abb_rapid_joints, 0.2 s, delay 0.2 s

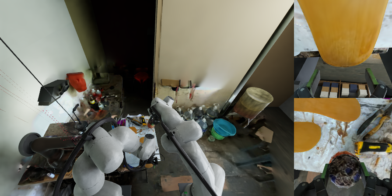R joints 52 38 -42 -103 64 113 -125, 583 -18 117, -14 50 -85, 96 27 0, 59. L joints -15 10 -33 -154 -13 146 -37, 190 27 27, -35 5 -94, 5 -100 -7, 86. Camera -114 42 1160, 71 -2 -71, -3 -100 -1
T_ROB_R: MoveAbsJ [52.3,38.4,-42.0,-102.6,64.1,113.0,-124.9], vmax, fine, tool0;
T_ROB_R: g_MoveTo 59.4;
T_ROB_L: MoveAbsJ [-15.0,10.4,-32.8,-154.0,-13.4,146.2,-37.1], vmax, fine, tool0;
T_ROB_L: g_MoveTo 85.6;

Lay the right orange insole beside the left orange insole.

T_ROB_R: g_MoveTo 19.7;
T_ROB_L: MoveAbsJ [-16.6,15.6,-30.7,-152.1,-9.8,149.4,-39.3], vmax, fine, tool0;
